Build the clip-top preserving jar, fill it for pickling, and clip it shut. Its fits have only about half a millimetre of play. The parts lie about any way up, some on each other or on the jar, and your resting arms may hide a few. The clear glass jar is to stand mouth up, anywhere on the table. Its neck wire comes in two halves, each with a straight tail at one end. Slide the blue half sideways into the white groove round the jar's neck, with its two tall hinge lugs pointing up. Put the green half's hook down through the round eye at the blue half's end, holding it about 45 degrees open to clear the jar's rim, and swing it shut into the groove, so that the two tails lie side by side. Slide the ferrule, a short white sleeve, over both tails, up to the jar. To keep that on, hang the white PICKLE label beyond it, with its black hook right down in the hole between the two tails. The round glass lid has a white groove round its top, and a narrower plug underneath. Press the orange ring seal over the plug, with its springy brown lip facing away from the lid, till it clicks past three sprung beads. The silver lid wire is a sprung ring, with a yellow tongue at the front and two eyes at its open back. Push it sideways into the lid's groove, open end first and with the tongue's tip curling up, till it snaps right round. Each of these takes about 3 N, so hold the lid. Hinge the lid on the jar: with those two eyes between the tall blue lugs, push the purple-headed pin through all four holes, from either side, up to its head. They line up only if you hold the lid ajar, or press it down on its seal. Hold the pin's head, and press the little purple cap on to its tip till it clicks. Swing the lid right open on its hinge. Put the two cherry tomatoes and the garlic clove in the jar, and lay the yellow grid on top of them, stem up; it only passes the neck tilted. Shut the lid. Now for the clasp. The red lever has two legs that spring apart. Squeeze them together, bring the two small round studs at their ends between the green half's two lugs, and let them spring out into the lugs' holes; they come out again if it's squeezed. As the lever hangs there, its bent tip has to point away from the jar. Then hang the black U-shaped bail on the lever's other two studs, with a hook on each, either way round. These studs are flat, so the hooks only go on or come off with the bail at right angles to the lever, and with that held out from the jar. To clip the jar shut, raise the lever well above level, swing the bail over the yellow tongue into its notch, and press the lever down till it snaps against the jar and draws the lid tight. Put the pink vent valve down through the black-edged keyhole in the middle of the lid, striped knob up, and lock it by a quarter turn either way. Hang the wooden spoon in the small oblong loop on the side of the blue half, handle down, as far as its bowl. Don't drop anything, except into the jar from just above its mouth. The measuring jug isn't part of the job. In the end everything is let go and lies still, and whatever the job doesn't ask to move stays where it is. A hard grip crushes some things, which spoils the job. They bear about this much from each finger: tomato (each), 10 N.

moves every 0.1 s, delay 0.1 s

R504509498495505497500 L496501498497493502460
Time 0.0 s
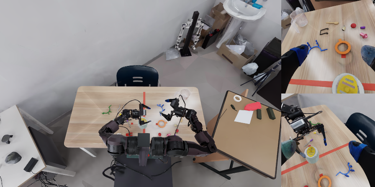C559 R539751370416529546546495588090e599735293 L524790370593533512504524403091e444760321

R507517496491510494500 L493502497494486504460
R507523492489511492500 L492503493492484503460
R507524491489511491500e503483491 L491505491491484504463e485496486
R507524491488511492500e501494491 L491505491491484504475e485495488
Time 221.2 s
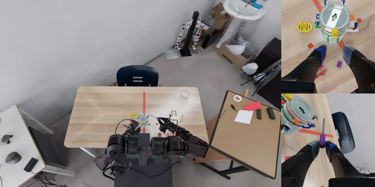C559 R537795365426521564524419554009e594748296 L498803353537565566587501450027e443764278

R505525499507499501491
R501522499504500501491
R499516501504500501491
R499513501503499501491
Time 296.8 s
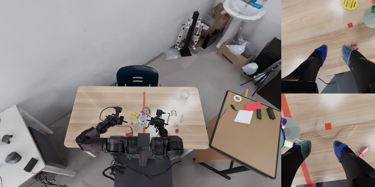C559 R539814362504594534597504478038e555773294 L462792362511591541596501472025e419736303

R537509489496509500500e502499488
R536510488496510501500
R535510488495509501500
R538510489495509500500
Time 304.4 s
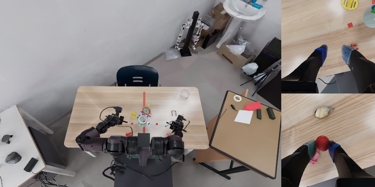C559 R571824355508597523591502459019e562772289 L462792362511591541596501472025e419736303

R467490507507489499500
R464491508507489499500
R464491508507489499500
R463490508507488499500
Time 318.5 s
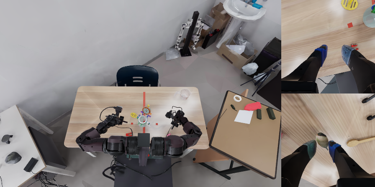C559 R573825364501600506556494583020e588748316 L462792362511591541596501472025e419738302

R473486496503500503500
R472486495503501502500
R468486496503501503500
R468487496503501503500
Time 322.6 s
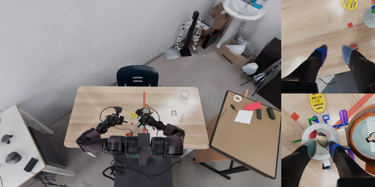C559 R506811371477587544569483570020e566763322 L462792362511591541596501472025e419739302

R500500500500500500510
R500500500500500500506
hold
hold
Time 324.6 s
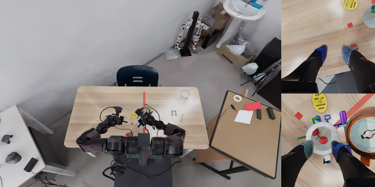C559 R507805369476587544570484570030e569761322 L462793363511591541596502470025e421741303

R529483497498510501500 L521520518502505498500
R529485495498509502500 L522519520502505498500
R531485493498510503500 L522520522503505498500
R531487495498510502500 L521519521503504498500
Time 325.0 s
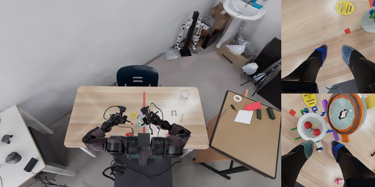C559 R519798368480587544579487560030e576758319 L470803370515590541593501463025e426749308

R530487495498510502500 L521519520503505498500
R532487493497510502500 L522520522503506498500
R531489494497509501500e517494483 L520519520502505498500
R531493494498510501500e515494481 L521519521502505498500
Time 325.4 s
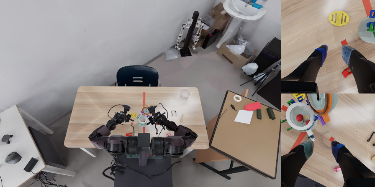C559 R530794366483588544586491550030e584755313 L477811376520588542590500456025e433756313

R531496493498510502500 L522520522503505498500
R530497493498509502500 L521518520503504498500
R532497494498510501500 L513509512502502499500
R531498493497510501500 L505501506
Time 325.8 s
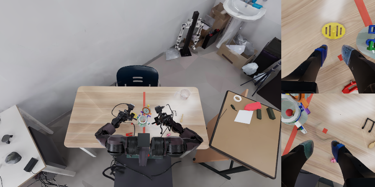C559 R541793363486589543592496539030e589752306 L484818382524587543587499451025e439759318

R529499494498509501500 L501498503
R517499497499505501500e505496487 L500499503
R514499496499504500500e503498489 L500499502
R513499496499505501500 L500499502
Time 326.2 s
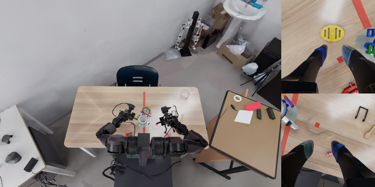C559 R549793362489590542595497531030e593748301 L484818383524587543587500451025e440760318

R513499496499505501500
R512499498499504500500
R510498498
R510498498500503501500
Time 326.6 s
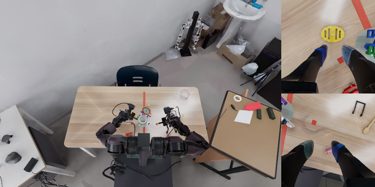C559 R553793360490591541596499527030e595746298 L484818383524587544587500451025e440760318

R510499498500503500500
R509499498499503500500e501499494
R507499498e500500494
R504499499
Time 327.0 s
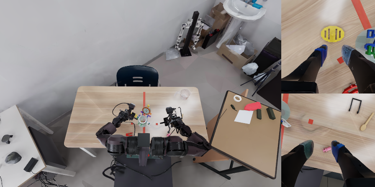C559 R556793360491590542597499523030e595745297 L484818383524587544587500451025e440760318

hold
hold
hold
hold
hold
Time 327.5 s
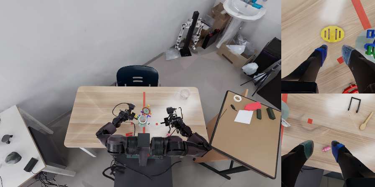C559 R557793360491591541597499523030e595745296 L484818383524587544587500451025e441760319

hold
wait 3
L501507504
L503513507
L503511505
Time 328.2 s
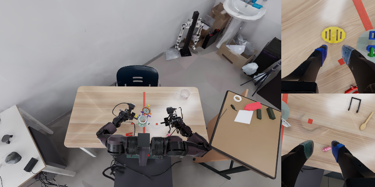C559 R557793360491591541597500523030e595745296 L484820385524587544588500452025e442760319

L505508504
L504508505
L503509505
L503507504
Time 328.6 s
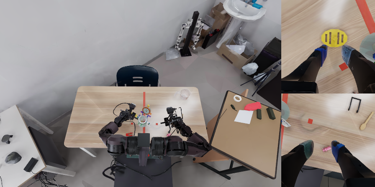C559 R557793360491591541597500523030e595745296 L485824387524587544588500452025e445761321

L503506504
L503506503
L502504502
L502504502
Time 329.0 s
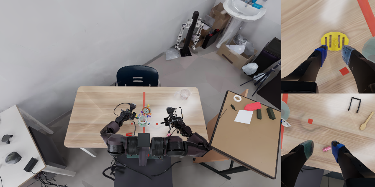C559 R557793360491591541597500523030e595745296 L485826388524587544588500452025e447762322

L502505503
L502503502
hold
hold
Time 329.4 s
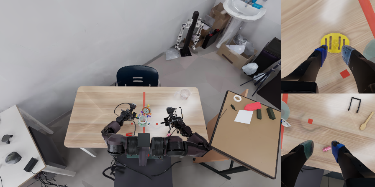C559 R557793360491591541597500523030e595745296 L486827389524587544588500452025e448762323

L501500499500500500476
L500500499500500500476
L501500499500501500488
L500501499500500500495
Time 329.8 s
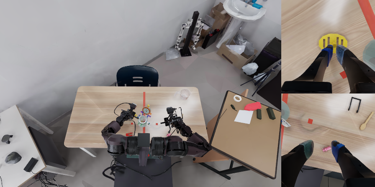C559 R557793360491591541597500523030e595745296 L486827389524586544588500452006e448762323

L500501499500500500495
L500500500500500500495
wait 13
L499485497
L497471495
L497472496
L495472496498498496495
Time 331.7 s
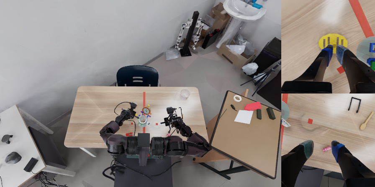C559 R557793360491591541597500523030e595745296 L487819388525586545587501450006e444760322

L497468493496496492495
L497463494496495490495
L497464493495496491495
L497464493495496491495
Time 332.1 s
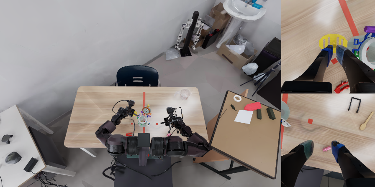C559 R557793360491591541597500523030e595745296 L486806385533586540589487456006e439757320

Re497505498 L498463494496496491495
Re497506498 L499462493496495490495
L502461492495495488495
L502470493496496491495
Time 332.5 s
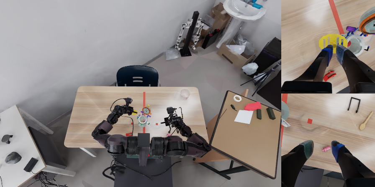C559 R557792360491591541597500523030e595746295 L487792381543583536588470463006e435755318

L509489491496497489495
L518502488495497484495
L525514483493496481495
L526518483493497483495e517524481
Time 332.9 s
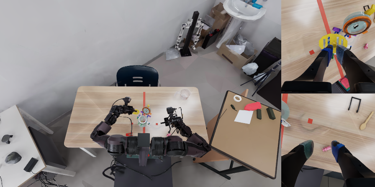C559 R557793360491591541597500523030e595746295 L492790378556575535583453470006e435757315

L520515486494498488495e518522484
L517513489494497489495
L515512490495498490495
Re497505498 L513511491496498492495
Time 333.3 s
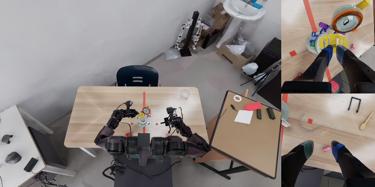C559 R557793360491591541597500523030e595747295 L499795374566568532575439475006e440763310

Re497506498 L511508493497499493495e514512490
L509505495497499494495e515512490
L508506495497498495495
L506504495498499496495
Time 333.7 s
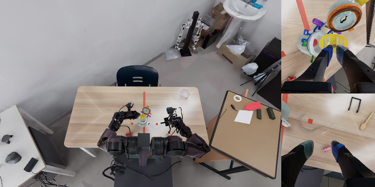C559 R557793360491591541597500523030e594748295 L503796372571564531570432478006e444766307

L502506497
L500507500
L500508500e510505497
L500506500e510506497
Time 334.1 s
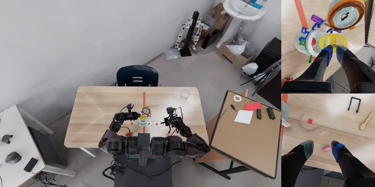C559 R557793360491591541597500523030e594748295 L503799372571563532570432479006e446768306

L502503499
L501502498
L500501499
hold
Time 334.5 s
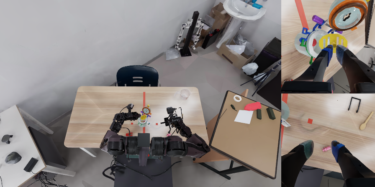C559 R557793360491591541597500523030e594748295 L503799372571562532569431479006e447769305

hold
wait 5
L501503499
L501506498499500499495
L501508497498499498495
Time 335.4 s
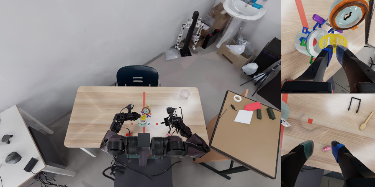C559 R557793360491591541597500523030e594748295 L503800371572562531569431480006e448769305

L501507497
L500507499
L500507501
L500505501e507503498
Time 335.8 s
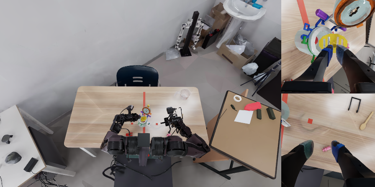C559 R557793360491591541597500523030e594748295 L503804371572562530569430481006e449769304

L500504501e507503498
L500505501
L499506500
L499506501
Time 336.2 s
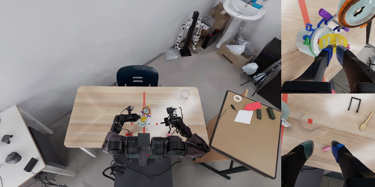C559 R557793360491591541597500523030e594748295 L503806371572562530568429481006e450770303

L499506501
L499505501
L499503501
L499504501500499499495
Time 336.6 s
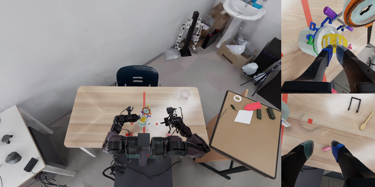C559 R557793360491591541597500523030e594748295 L502807371572562530568429481006e450770303

L498505501500499498495
L498505501
L498505502501500500495
L499505502
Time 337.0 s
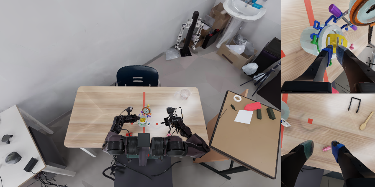C559 R557793360491591541597500523030e594748295 L501810371573561530568429481006e450770303

L500503502501499508495
L502502502502499515495
L504500502504501518495
L504499502504502518495
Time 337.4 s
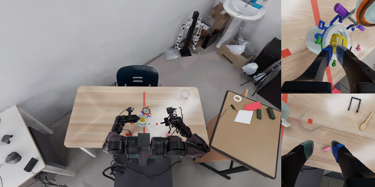C559 R557793360491591541597500523030e594748295 L501812371562572533579441481006e451770304

L504499501505502515495
L505500500505502512495
L506500500505501510495
L507500500505501509495
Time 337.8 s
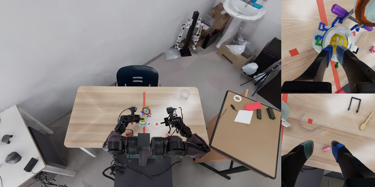C559 R557793360491591541597500523030e594748295 L502812371547580536588459477006e452770305

L508501499505501512495
L508501498505501514495
L507500497504501511495
L500500500500500500495
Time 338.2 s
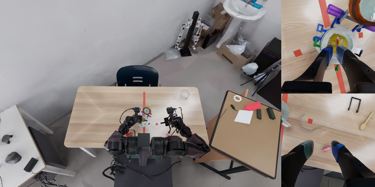C559 R557793360491591541597500523030e594748295 L505812371534584542593475474006e453771306

L500500500500500500495
hold
L502499499
hold
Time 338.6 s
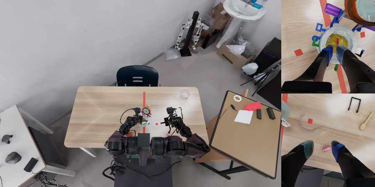C559 R557793360491591541597500523030e594748295 L504813371534584541593475475006e454771307

hold
L501498501
L501498501
hold
L502501501500500504495
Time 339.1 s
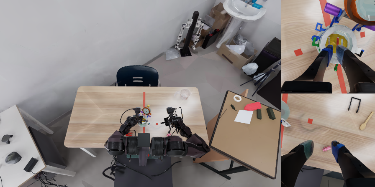C559 R557793360491591541597500523030e594748295 L504813371534585541593475475006e454771307

L503502501500499508495
L506502502501500510495
L506502502501500510495
L505503502500499510495
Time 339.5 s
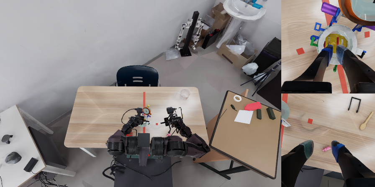C559 R557793360491591541597500523030e594748295 L506814371522588542596487475006e457771310

L505503502500499510495
L505504502500500510495e519502505
L505504502500500510495e521502503
L505503501500499505495
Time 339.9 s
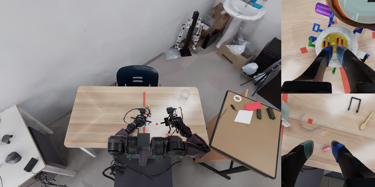C559 R557793360491591541597500523030e594748295 L507815371509590543597502476006e462771312

L503501500
hold
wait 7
L500501500500500500514
L500501500500500500507
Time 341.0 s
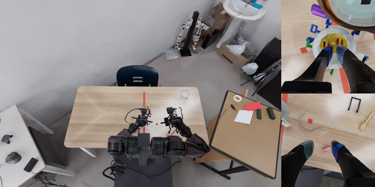C559 R557793360491591541597500523030e594748295 L507816371507590543597503477008e464772312

hold
hold
hold
hold
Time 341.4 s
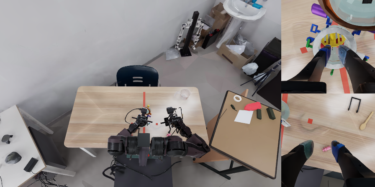C559 R557793360491591541597500523030e594748295 L507816371507590543597503477013e464772312

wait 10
L500495499
L500491498
L499488498
L499487499
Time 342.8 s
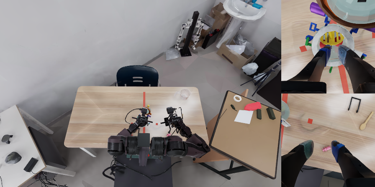C559 R557793360491591541597500523030e594748295 L508814370508591542597502477013e464772312

L497481498
L497475496e501501498
L496473497e502501497
L495476496
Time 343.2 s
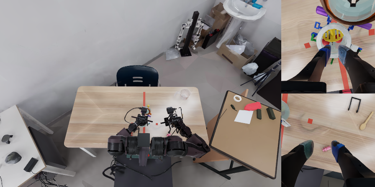C559 R557793360491591541597500523030e594748295 L506805370506590543597504478013e462771312

L484482493504505497516
L471484495509509496516
L472494495506505499509
L471497493505505499500
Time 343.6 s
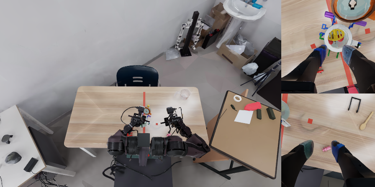C559 R557793360491591541597500523030e594748295 L499799368513586549595502470028e454770307

Re497505498 L469494493507509496500
Re497505498 L468496494506506499500
L467498492505506499500
L467494492507509497500
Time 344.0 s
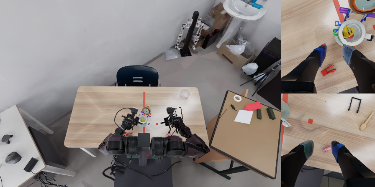C559 R556793360490591541597500523030e593749294 L491796366526580555591499459028e442766299

L468496493506505499500
L473497492506506499500
L476493494508510496500
L490492502501505502500
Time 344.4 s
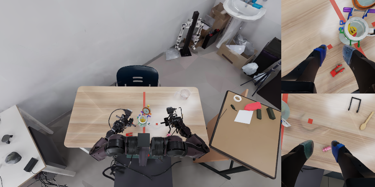C559 R557793360491591541597500523030e593749294 L481792366537570561586500448028e434761293

L510493509492501507500
L531485519493501505500
L534479526497500503500
L532482523498501502500
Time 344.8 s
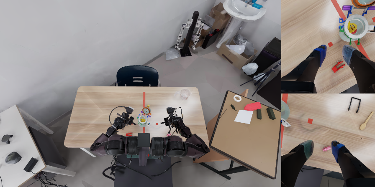C559 R557793360491591541597500523030e593749294 L487791369530581551586501449028e437762303

L531482522497500503500
L532484521495500504500
L532484520497501502500
L532484520497500502500e521484544
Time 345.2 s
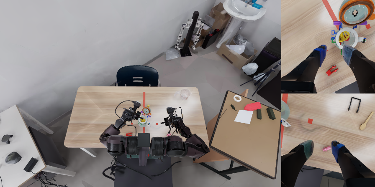C559 R557793360491591541597500523030e593749294 L498787376526586545586501449028e448763319

L530486518495500504500e519478544
L526484519496501505500
L517487513
L516491509499501501500
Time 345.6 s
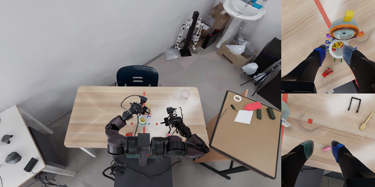C559 R557793360491591541597500523030e593749294 L508783382521589540586502449028e456758332

L514494507497500502500e507482519
Re497504498 L515493507497500502500e505478521
Re497505498 L510491509
L508492509500500501500
